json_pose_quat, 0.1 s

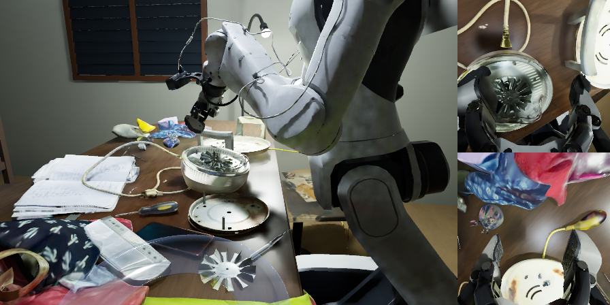R 480 -462 143, 55 -16 -82, -66 -69 -31, 79. L 373 -5 182, 37 -40 -84, -32 -90 28, 88. Camera 159 824 334, 15 -95 -28, -99 -16 0
{"right": {"position": [0.480, -0.462, 0.143], "rotation": [0.042, -0.870, 0.391, -0.298], "gripper": 0.079}, "left": {"position": [0.373, -0.005, 0.182], "rotation": [0.178, 0.950, -0.128, 0.220], "gripper": 0.088}}

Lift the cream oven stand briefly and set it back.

{"right": {"position": [0.465, -0.488, 0.128], "rotation": [0.034, -0.858, 0.435, -0.271], "gripper": 0.075}, "left": {"position": [0.366, -0.040, 0.180], "rotation": [0.185, 0.953, -0.132, 0.199], "gripper": 0.083}}
